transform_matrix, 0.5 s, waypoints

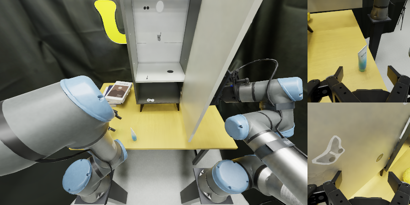R 329 -255 364, 54 60 -58, 74 -67 0, 88. L 288 226 159, -17 -80 -57, -98 21 0, 87. Camera -114 -1 759, 71 0 -71, 0 -100 0
right matrix: 0.394 0.740 0.545 0.329 0.429 -0.672 0.604 -0.255 0.813 -0.004 -0.582 0.364; gripper: 0.088
left matrix: -0.122 -0.977 -0.173 0.288 -0.558 0.212 -0.802 0.226 0.821 -0.002 -0.571 0.159; gripper: 0.087

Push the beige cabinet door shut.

right matrix: 0.396 0.730 0.557 0.333 0.423 -0.684 0.595 -0.167 0.815 0.000 -0.579 0.364
